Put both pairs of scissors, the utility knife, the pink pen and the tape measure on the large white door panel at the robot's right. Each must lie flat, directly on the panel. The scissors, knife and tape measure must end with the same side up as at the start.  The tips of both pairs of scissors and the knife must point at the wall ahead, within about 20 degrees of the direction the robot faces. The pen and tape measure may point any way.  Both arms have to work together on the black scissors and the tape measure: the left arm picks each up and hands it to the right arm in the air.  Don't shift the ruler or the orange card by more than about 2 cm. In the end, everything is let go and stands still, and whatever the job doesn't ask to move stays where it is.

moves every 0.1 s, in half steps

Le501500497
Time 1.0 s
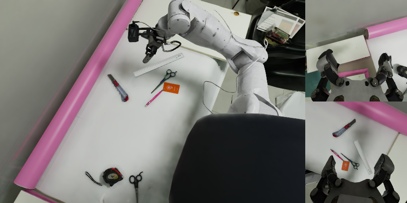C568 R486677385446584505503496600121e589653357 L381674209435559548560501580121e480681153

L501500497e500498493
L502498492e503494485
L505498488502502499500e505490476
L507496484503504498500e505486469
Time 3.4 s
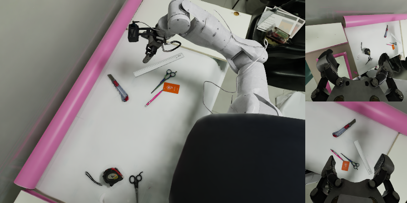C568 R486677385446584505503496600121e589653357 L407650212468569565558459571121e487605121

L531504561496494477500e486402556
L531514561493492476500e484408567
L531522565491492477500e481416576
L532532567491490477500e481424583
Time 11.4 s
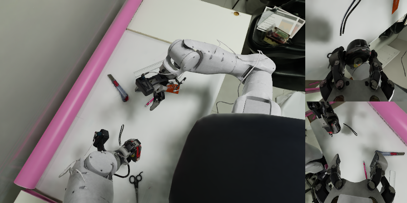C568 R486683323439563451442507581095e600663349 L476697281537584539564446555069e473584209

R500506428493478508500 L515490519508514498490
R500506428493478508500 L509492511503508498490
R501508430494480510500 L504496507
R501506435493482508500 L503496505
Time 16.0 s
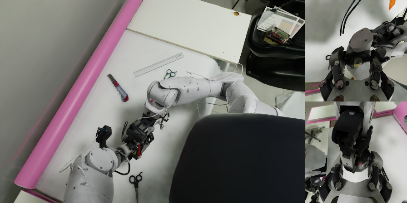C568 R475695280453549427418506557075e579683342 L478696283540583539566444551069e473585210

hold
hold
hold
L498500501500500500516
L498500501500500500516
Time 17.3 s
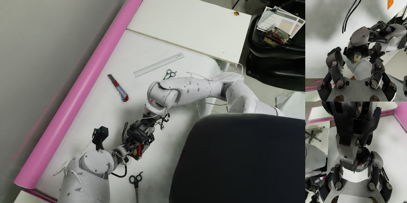C568 R475696279453549427418507557075e580682342 L475690280540583540564444552083e473582206

L466450462496474493500
R509500516 L474472464492468491500
R518500531 L482492473492464491500
R530502547 L490504476491464489500
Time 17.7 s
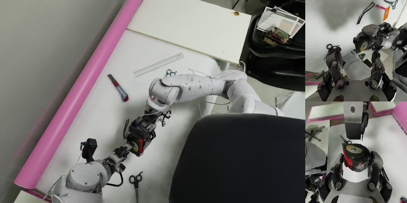C568 R478695284453549427418506557075e584679344 L471685274536582545546443568083e474578198

R537504555500504500490 L493508476491466489500
R536506562502510499490 L495512480491466492500
R538508561502512499490e567438516 L496516481491466492500
R538506561500516500490e571438510 L496516481491466489500
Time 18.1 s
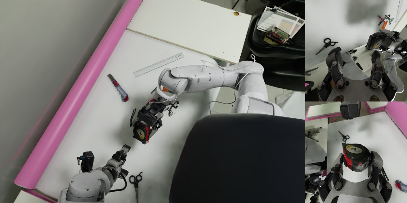C568 R484694297446548431422504563075e596670346 L470688271530582548522445580083e474577194

R541512562502516499490 L496518481491466489500
R540512560502518499490 L496518481491466489500
R536508562502522499490 L499518482491466489500
R533506562500524500490 L499518482492466491500
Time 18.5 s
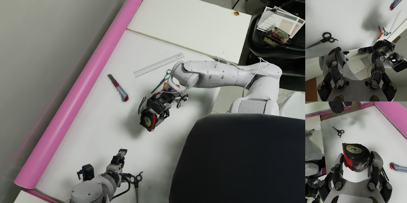C568 R491695310437549440432502573075e609667340 L469692268524583550496449586083e473577192

R534508563500524500490 L501518481492466491500
R534506563500526500490e551504448 L498518480491466489500
R533506564501526502490e547498450 L498518480491466489500
R532506563501526502490 L499518482491466489500
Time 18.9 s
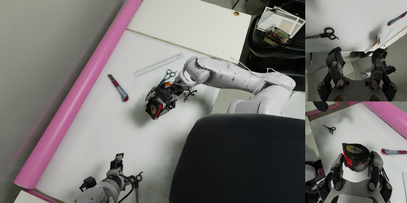C568 R497696323426548453446501584075e619669330 L468695264517584551470455584083e473577190

R533506564501526502490 L501518481491468489500
R533504564501526502490 L499518482491468489500
R533506564501526502490 L500520479491466489500
R532506567501526502490e526492462 L501520481491466489500
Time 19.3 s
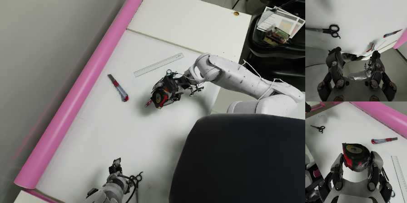C568 R503696337418547468463499593075e624671319 L468699261511586549446463576083e472577188

R532504567501528502490e525486467 L501520481491466489500
R534508566501528502490 L500518484491466489500
R533506564501526502490 L502518483491468489500
R532504567501526502490 L500518484491468489500e471526466
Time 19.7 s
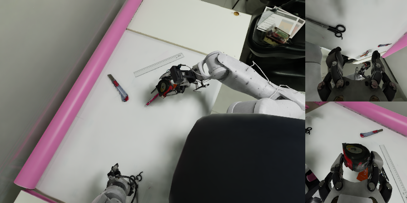C568 R509696350412545484481497598075e628670313 L467702257505589546426473561083e470579187

R532504567501528502490e514492476 L500518484491466489500e465534456
R534506566501528502490e513490479 L506516487495466487500
R535508565501526502490 L506518487493468488500
R534506566499526503490 L503518485493466488500e437604400
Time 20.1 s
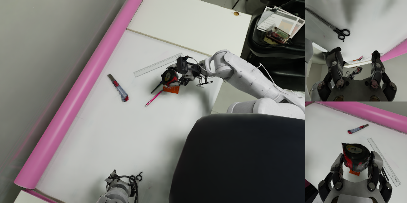C568 R516697364410543502500496600075e629670308 L466706254500592540411482542083e462589176

R532504567501526502490 L506516490496464486500e445620400
R532502567502526503490 L508516491495466484500
R532502567502526503490 L506516490494466485500
R532502567501528502490e499506491 L503518489495464487500
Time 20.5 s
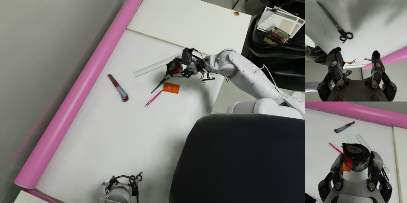C568 R522698378411542519519494598075e629672305 L466710251498594535402491518083e454610161

R531500565502528503490 L503518489495464487500
R533502564502526503490 L505516488495470487500
R532504567499526503490 L502514492497474490500
R532502567502526503490 L499512494496480493500
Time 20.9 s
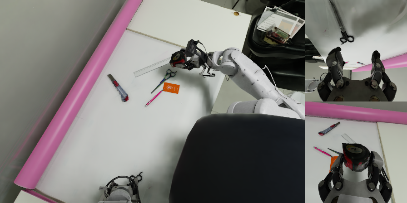C568 R529698391416539537537494593075e628674304 L466712248498595531400498497083e453624155

R531502565502526503490 L501510495497486495500
R531502565500526504490 L499504498498492497500
R531502565502526503490
R531502565501526502490
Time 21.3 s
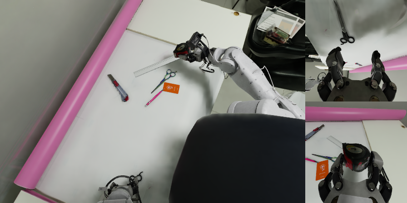C568 R535698405424537553555494584075e625677305 L466713248498595530400500492083e453627155

R530500564502524503490
R531502565502524503490
R531502565502526503490
R528502565501526502490e474524515
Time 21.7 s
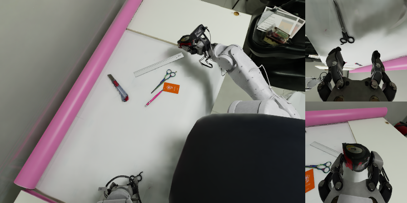C568 R542698419434535567569494572075e622680307 L466713248498595530400500492083e453627155

R527502563501524502490e472522519
R525502564500524504490
R527502563500524504490
R527502563502526503490
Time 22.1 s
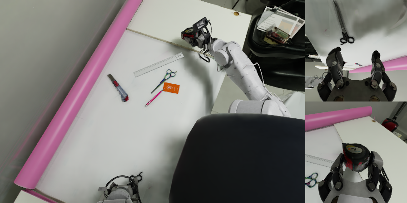C568 R549699432447533578582495557075e616684312 L466713248498595530400500492083e453627155

R528502565502526503490
R525502564502524503490
R528500565502524503490
R527502563502524503490
